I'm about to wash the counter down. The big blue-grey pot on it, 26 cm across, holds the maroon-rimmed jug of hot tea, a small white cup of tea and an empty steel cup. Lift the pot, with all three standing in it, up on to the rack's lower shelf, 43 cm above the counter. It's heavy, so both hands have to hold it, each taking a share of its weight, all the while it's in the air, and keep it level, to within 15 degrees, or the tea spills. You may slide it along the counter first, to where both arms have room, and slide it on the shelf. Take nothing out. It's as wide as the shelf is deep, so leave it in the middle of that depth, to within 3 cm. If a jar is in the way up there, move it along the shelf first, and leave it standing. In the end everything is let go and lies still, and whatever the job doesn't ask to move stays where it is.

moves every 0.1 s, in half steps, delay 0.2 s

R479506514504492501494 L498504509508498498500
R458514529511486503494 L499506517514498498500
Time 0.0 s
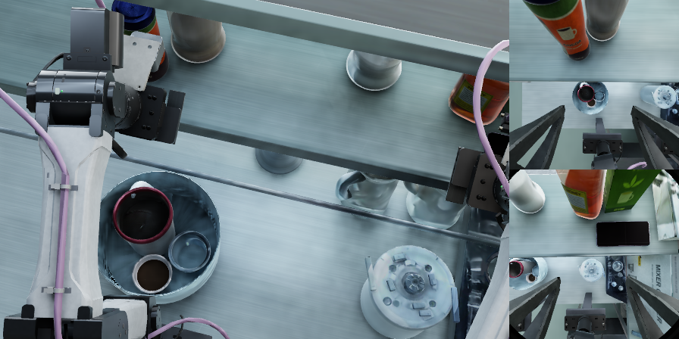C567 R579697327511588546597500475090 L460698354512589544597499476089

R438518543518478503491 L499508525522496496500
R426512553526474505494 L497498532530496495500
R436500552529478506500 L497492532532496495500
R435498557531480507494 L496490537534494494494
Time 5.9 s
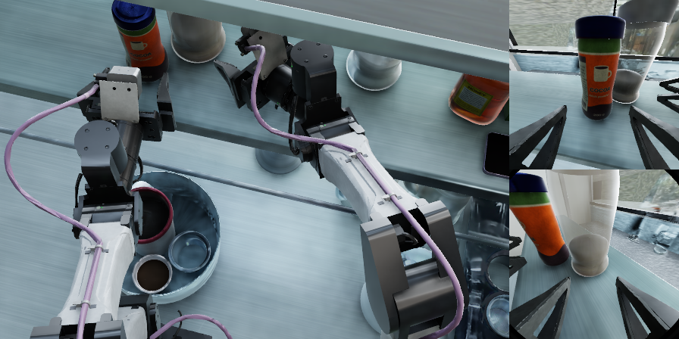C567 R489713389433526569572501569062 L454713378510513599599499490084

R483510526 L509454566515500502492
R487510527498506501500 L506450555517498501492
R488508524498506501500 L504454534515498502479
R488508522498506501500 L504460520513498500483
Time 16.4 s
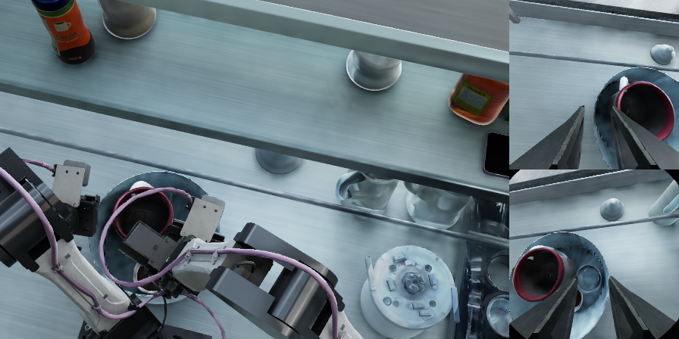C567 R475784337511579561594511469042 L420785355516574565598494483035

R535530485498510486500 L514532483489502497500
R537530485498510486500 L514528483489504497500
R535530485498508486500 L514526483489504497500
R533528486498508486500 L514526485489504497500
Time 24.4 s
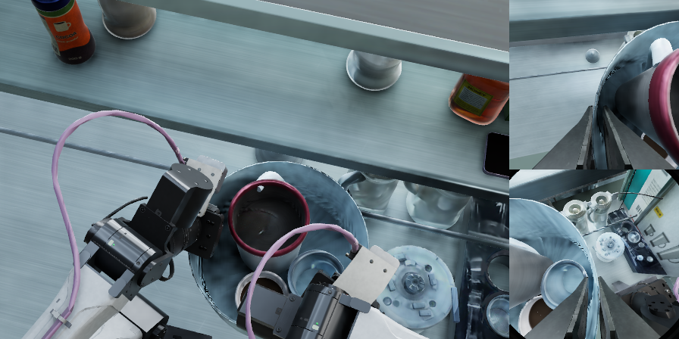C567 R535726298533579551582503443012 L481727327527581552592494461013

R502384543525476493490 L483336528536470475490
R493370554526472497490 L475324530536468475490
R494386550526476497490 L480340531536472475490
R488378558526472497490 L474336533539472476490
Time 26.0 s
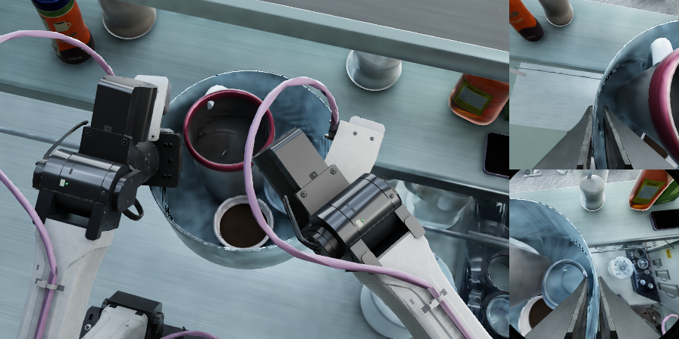C567 R526694327517580557595503468012 L466695340511582556599494489013

R478420575539498513490 L484374586560496493490
R471420586540498515490 L477374599561496495490
R481418564539500513490 L485374577561498495490
R478416575539500513490 L480372589561498495490
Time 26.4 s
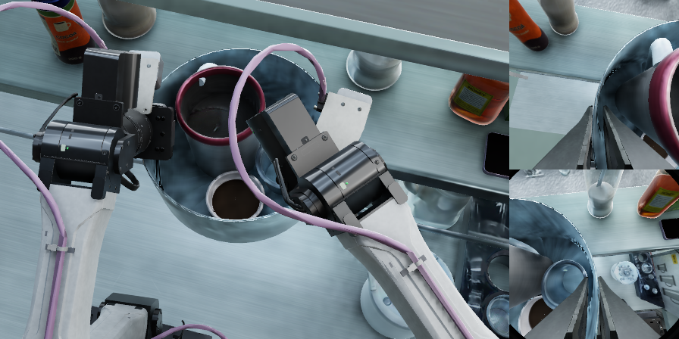C567 R523694335517580557595503468012 L464696349511582556599494489013

R482416559542500515490 L487370575562498497490
R487416548540500515490 L489370564561498495490
R480418560542502515490 L483374576562498497490
R474420581542504515490 L472378596562498497490
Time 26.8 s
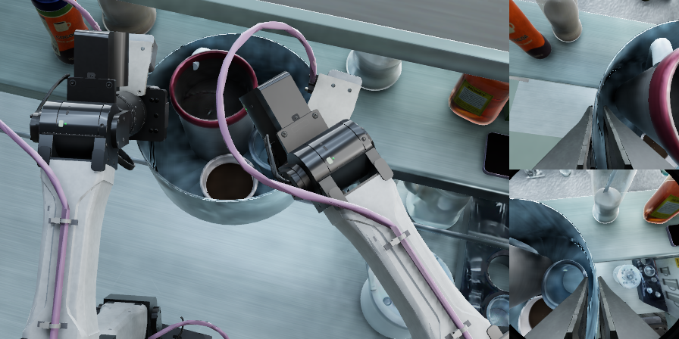C567 R521694342517580557595503468012 L461696355511582557599494489013

R474418576542502515490 L475376593562498497490
R482416559542502515490 L485372577562498498490
R492408538542502515490 L495364554562498498490
R499402525542502515490 L497360540562498497490
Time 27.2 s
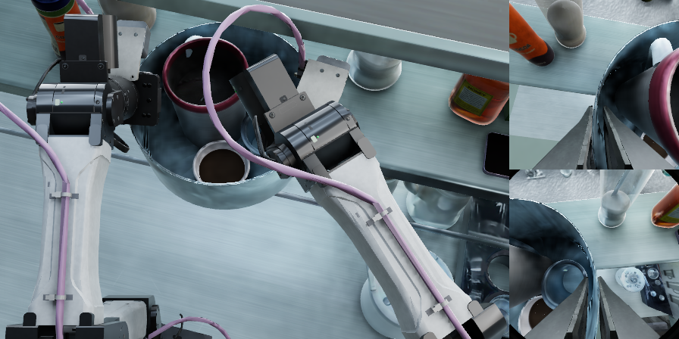C567 R518697349517580557595503468012 L458698363511582556599494489013

R499402525542502515490 L497360538562498497490
R492406542542504515490 L490364557560498499490
R485434555535504513490 L482398568552498499490
R480468560527504513490 L478438575541498498490
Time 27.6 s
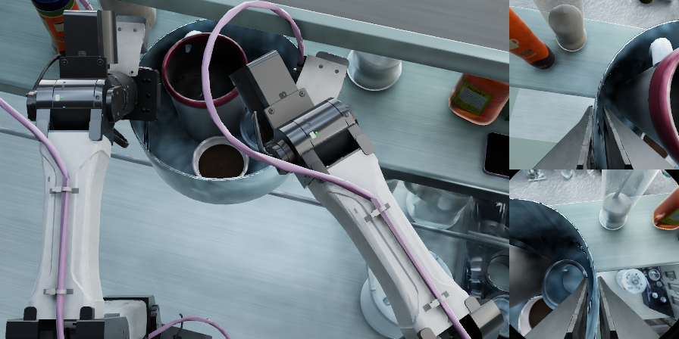C567 R518695350517579559595503468012 L458697363511581558599494489013

R476504559515504510490 L476478576529498500490
R479510550513504509490 L482484568525498501490
R485514534506502507490 L489494547518498499490
R489510520506502505490 L493490531515498500490
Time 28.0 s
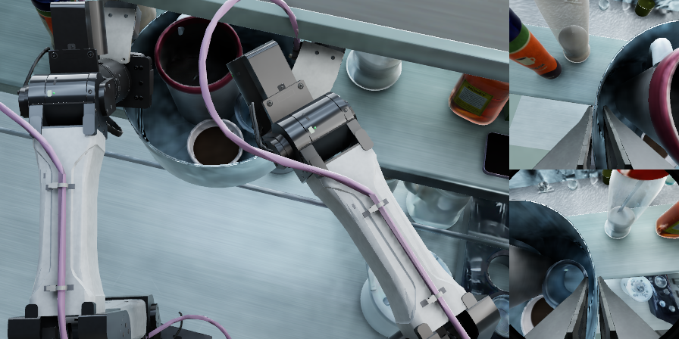C567 R516693355515576563595507469012 L456694368511577562599494489013

R491510513504500505490 L494490523513498500490
R491508513504500505490 L494488523513498500490
R491512511502500506490 L493494519508496500490
R491514511501500504490 L494496516506496500490
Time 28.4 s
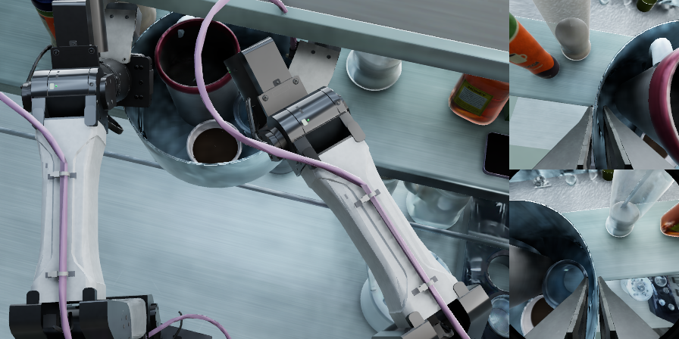C567 R515696356516577561595505469012 L456698369512579560599494489013

R490514509501500504490 L494498516506496500490
R492516509501500504490 L494500514504496501490
R492516509501500502490 L495502512504496501490
R492516509499500502490 L495504510504496499490
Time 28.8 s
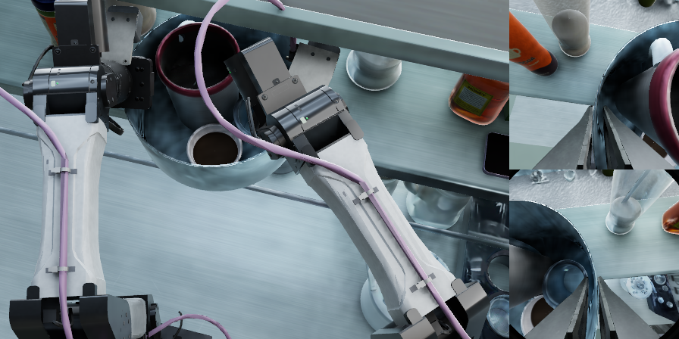C567 R515698355516579559595505469012 L456700368512581558599493489013

R492516509 L495502510504496501490
R494514508 L495502510
R492514509 L495502510
R492514509 L495502510
R492514509 L495502510
R492514509 L495502510
R492514509 L495502510
R493514506 L495502510
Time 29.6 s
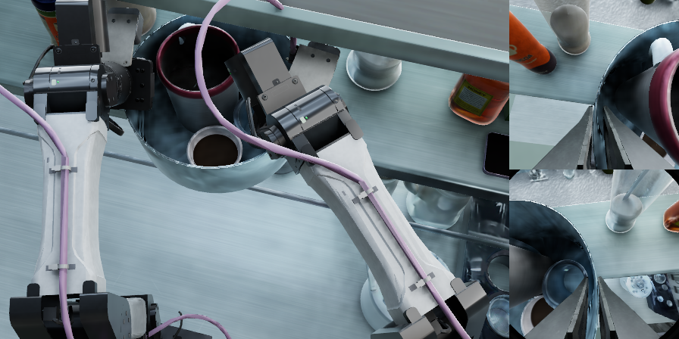C567 R515698355515580558595504469012 L456700368512581557599493490013

R497512503 L495502506
R498510499 L497502503
R497510497
R499510496
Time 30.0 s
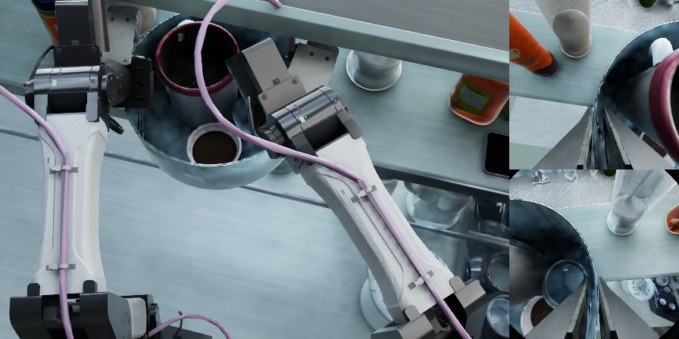C567 R515699357515579560595505469012 L455700369511580559599494490013

R499510496
R499504498 L494526481486500502523
R502500499500500500490 L491548463472500504523
R502498499 L489528447470502505519
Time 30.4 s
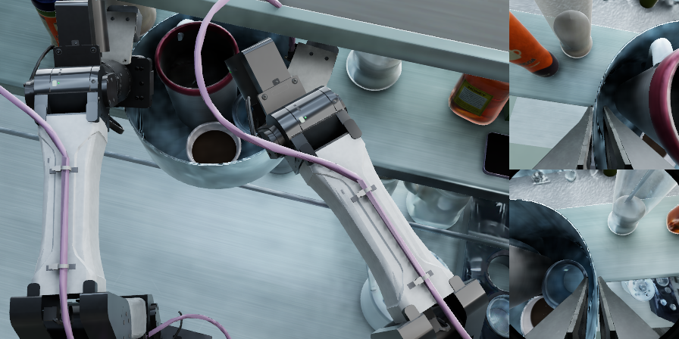C567 R515699357515579560595506469012 L455700370511580559599494490014

R502496499 L487506429468502505500
R502496499 L485490406473504506500
R502496499 L486480389478508504500
R502496499 L488490381478510504500
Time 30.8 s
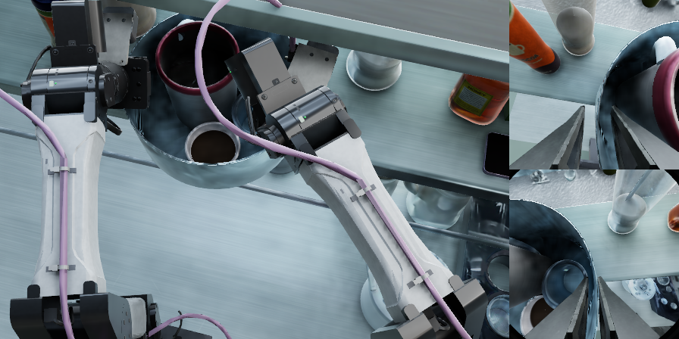C567 R515700357515579559595506469012 L454699368510581558599493493034

R502496499 L498498373478514502521
R502496499 L509508374478518502521
R502496499 L512516369478520502511
R502496499 L514526392475518501500
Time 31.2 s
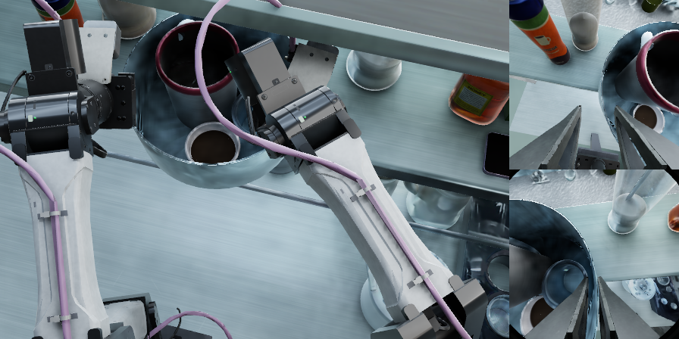C567 R515700357515579559595506469012 L451692356508579561600494494049

R502496499 L525540393475518501500
R502496499 L536550394473520502500
R502496499 L543554383476520503500
R502496499 L536544402476518503500
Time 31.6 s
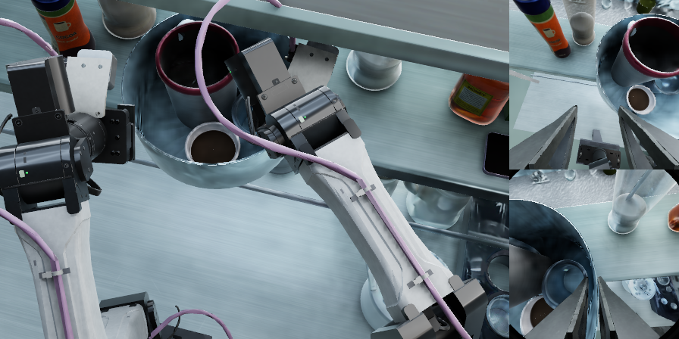C567 R515700357515579559595506469012 L452690343509577563599496491055

R502496499 L539552405478516509500
R502496499 L538564410477512513500
L529568423474510512500
L508560435480500516500
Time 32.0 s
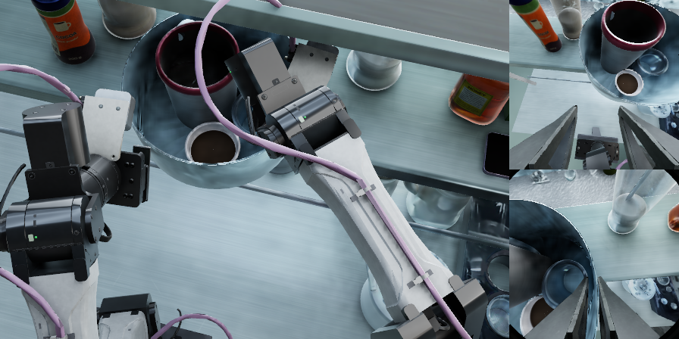C567 R515700357515579559595506469012 L461691331515575565598498479055

L494558450483490520500
L501566454486496525500
L493560462493492527500
R502512491491498498531 L487564483498484528500
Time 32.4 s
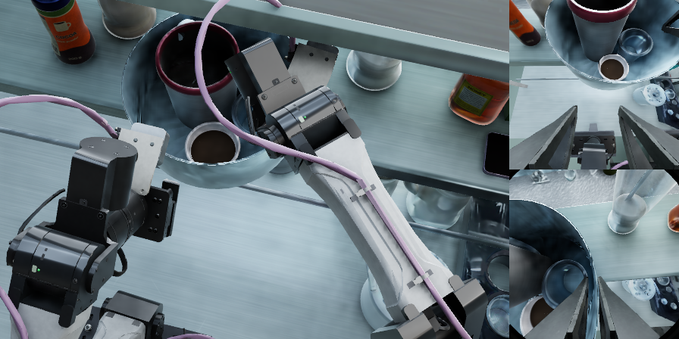C567 R515700357515579559595506469012 L467696325520575563596498472055

R503528480482496497531 L487568500502480527500
R497510470485492498523 L483564520499480525500
R492496459485490500500 L483550534498482521500
R491482440493480498500 L480532537495486520500
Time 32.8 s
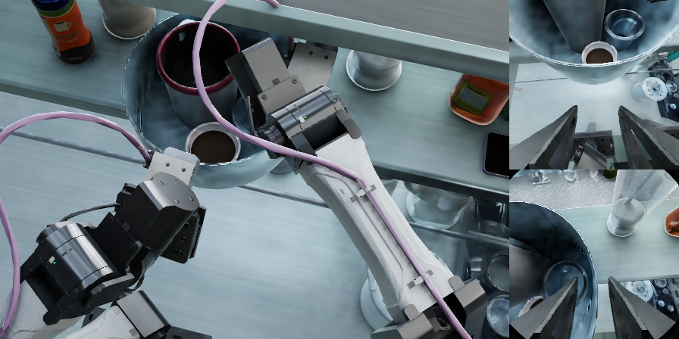C567 R515699357516578560596503471042 L474706322519575563595502469055

R486472425499472498500 L486526531492496521500
R501486412505464496500 L495520526494504521500
R516502414507460496500 L501514525497508518500
R537516433511460495500 L503510526501508516500
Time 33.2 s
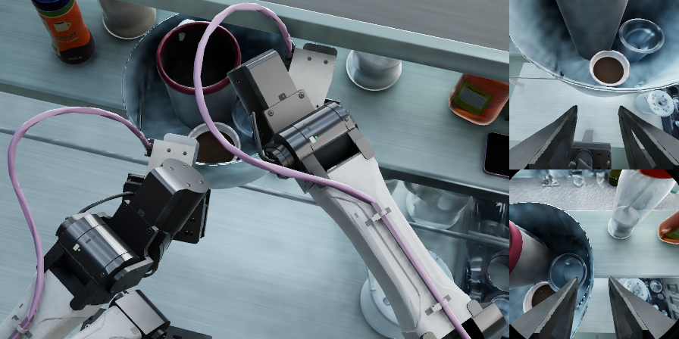C567 R516691348510573567598502483042 L474706330513572568598500481055

R541514455514456498500 L502506529505506515500
R542514473515460500500 L505502546510504512500
R539512482513462502500 L508498562514502511500
R526512490506468505500 L507500575515502510500
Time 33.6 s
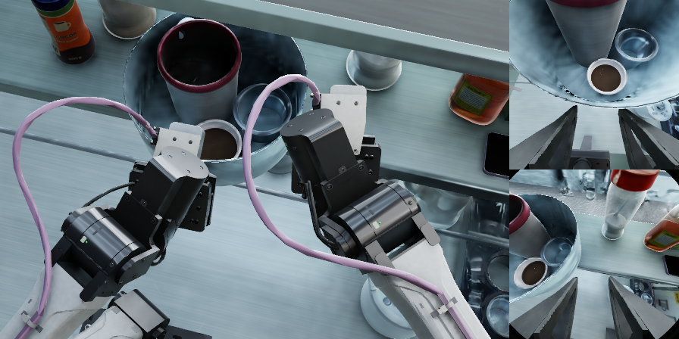C567 R527690338505565576600497496042 L476705334516570570598499479055

R521514494500474508500 L512502584518502511500
R496520499493478510500 L513506586518504511500
R475530499489478512500 L515506587518504511500
R461534501485480513500 L513508586517504509500
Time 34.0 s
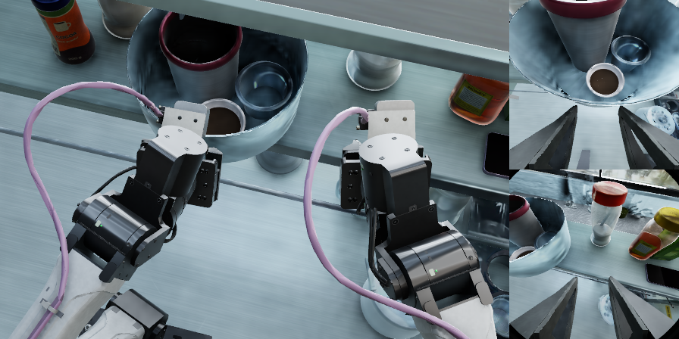C567 R540687336503556583600494501042 L479704345517563576598498480055

R463538501485484513500 L513508586517504509500
R466536499485486513500 L509508566514506511500
R468536499485488513500 L507508546510506512500
R471530500485490513500 L496530499495508518500
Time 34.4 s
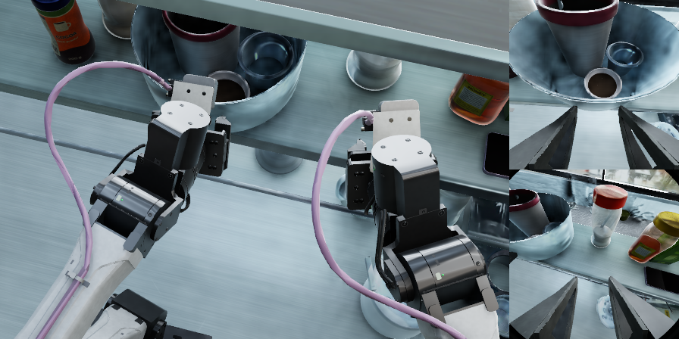C567 R539687336500556583600493505042 L481705356517556581598498481055

R477524499488492510500 L484552461480508525500
R484516496490494509500 L479564444472508527500
R491508492493496506500 L477546428478508523500
R496506493 L479532421481508520500
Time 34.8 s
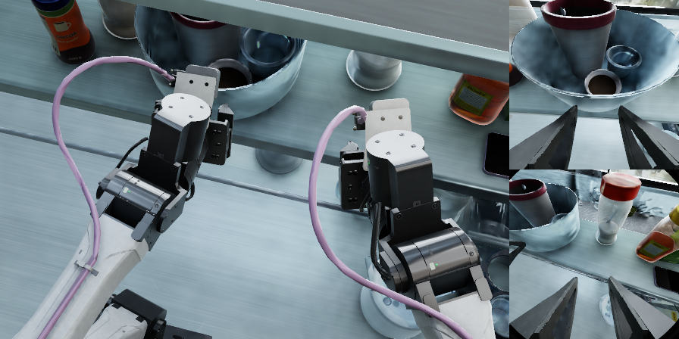C567 R536690337494559580600498509042 L481704359518553583598498480055

R499502496 L479518423486506517500
L479524442484502517500
L477526457483500520500
R502496501 L478522467485498519500
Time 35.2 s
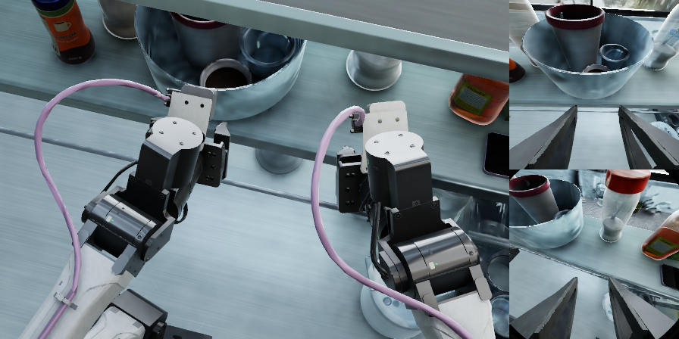C567 R535691336492561579599500511042 L481701350523550584597497476055

R502496501 L481512470486500517500
R501496502 L483504472488500516500
R501496502 L482506474488500516500
R501496502 L482510474489500518500
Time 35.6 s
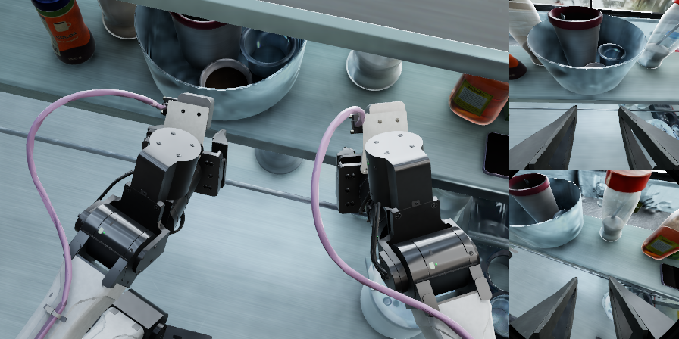C567 R535692336492562578599500511042 L481700347523550583597496476055

R501496502 L482514474489500518500
R501496502 L483516476487500519500
R500494500 L483514478487500519500
R500496500 L482518480487498519500
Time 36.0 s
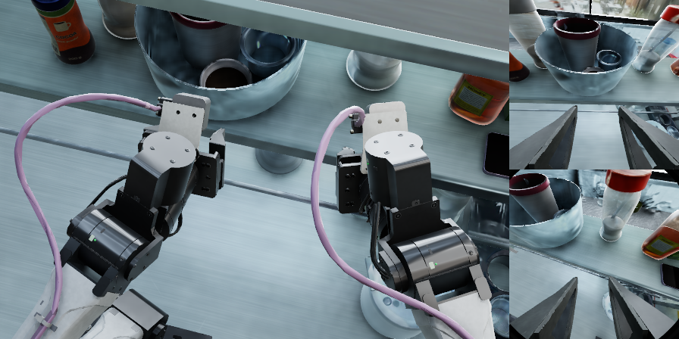C567 R535692336492562578599500511042 L481696346525547584597494475055

R500494500 L482524482487500520500
R501496502 L480530483485500521500
R501496502 L481530485485500521500
L481530485485500521500
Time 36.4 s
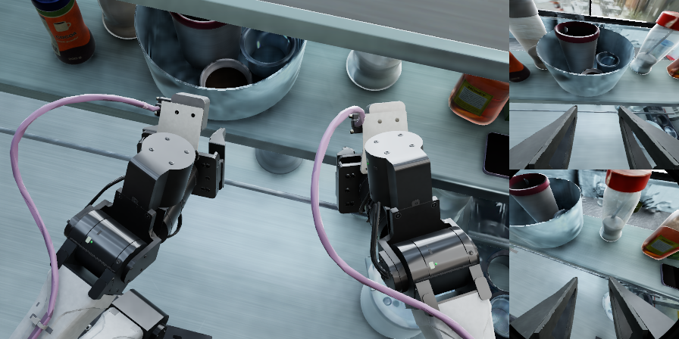C567 R535691336492561578599500511042 L481694345525547585597492475055

L483530484487500520500
L483530486487500520500
L486530489489500518500
L491524490490502515500
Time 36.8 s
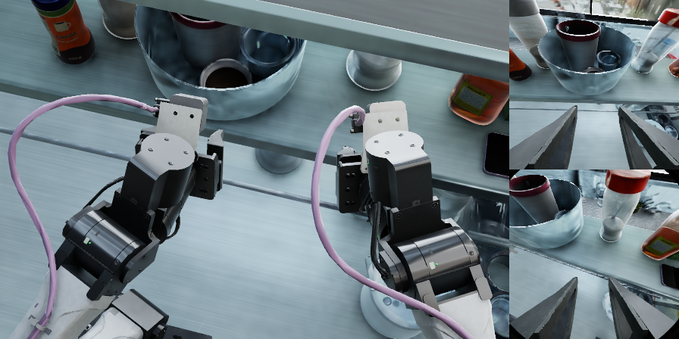C567 R535691336492561579599500511042 L480695344523549584597494476055

L494518493493502510500
L496512495495502506500
L499504498
hold
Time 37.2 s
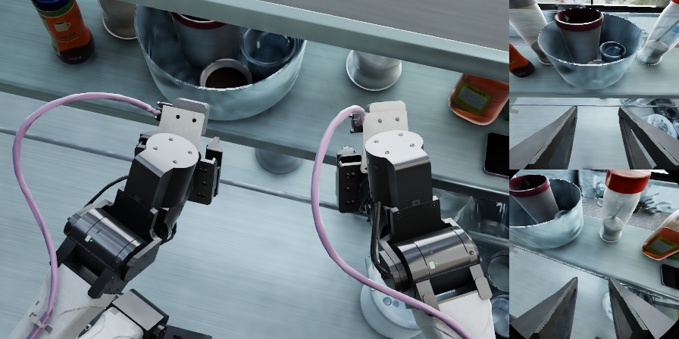C567 R535691336492561579599500511042 L479697343521553582597500476055

hold
hold
hold
hold
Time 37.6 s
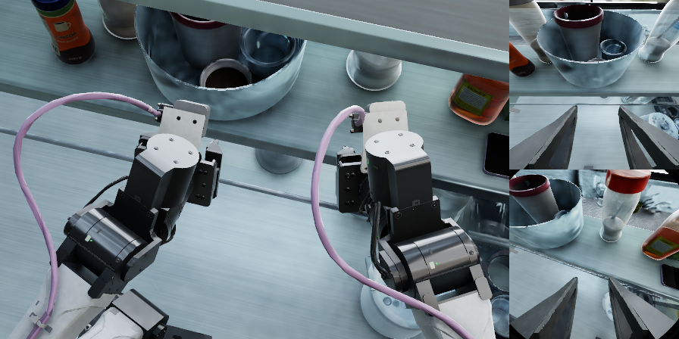C567 R535691336492561579599500511042 L479698343520554582597500476055

hold
hold
hold
hold
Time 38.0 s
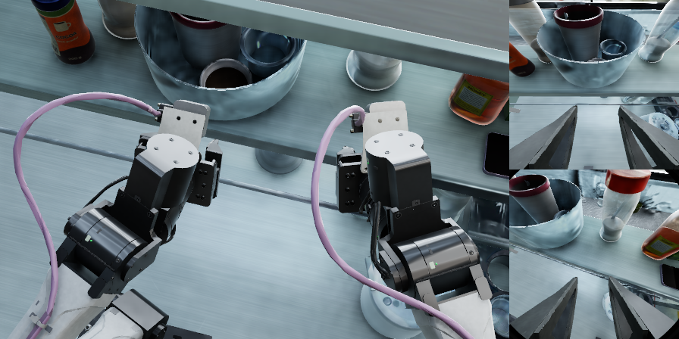C567 R535691336492561579599500511042 L479698343520554582597500476055

hold
hold
hold
hold
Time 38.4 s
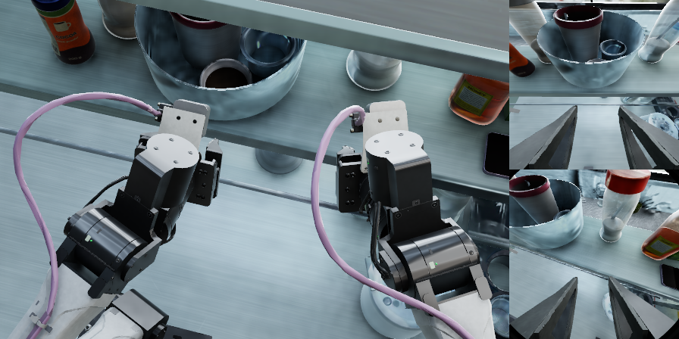C567 R535691336492561579599500511042 L479698343520554582597500476055

done
